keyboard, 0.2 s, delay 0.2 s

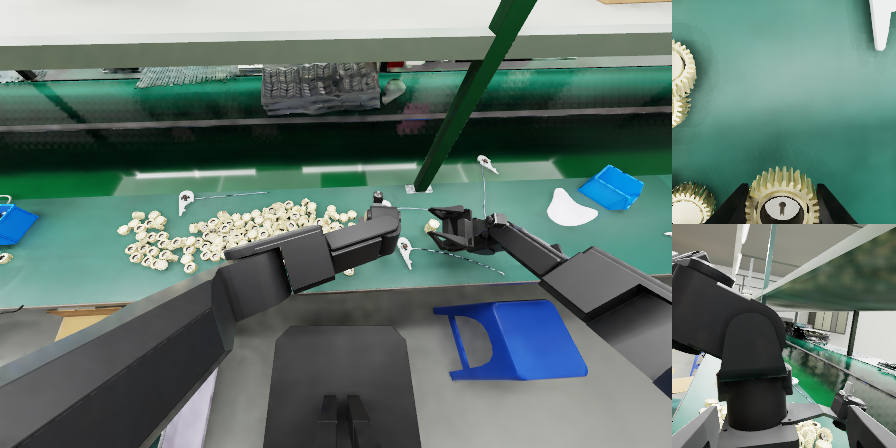R 238 449 264, -92 -37 12, 18 -14 97, 59. L 114 585 288, 4 98 20, 100 -2 -8, 30. Base. Camera 641, 0 87 50, 100 0 0

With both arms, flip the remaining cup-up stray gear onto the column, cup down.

L> a8 r19 w5 e1 l8 x7
